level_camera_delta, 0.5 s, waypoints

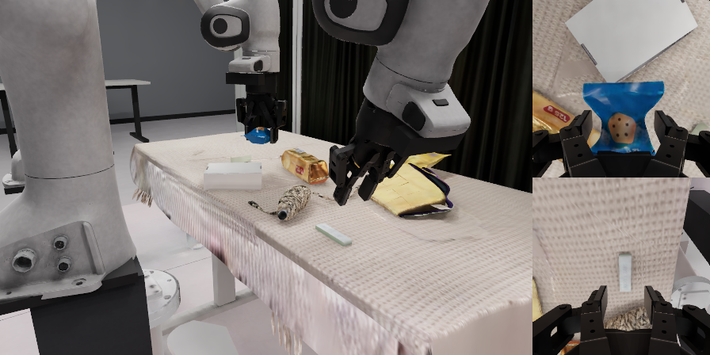R 133 192 553, -20 91 38, -89 0 -46, 38. L -13 187 958, 0 100 0, -84 0 55, 63. Camera 287, 0 29 96, 100 0 0

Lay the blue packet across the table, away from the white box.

R495499572500501500526 L433498636500471500501
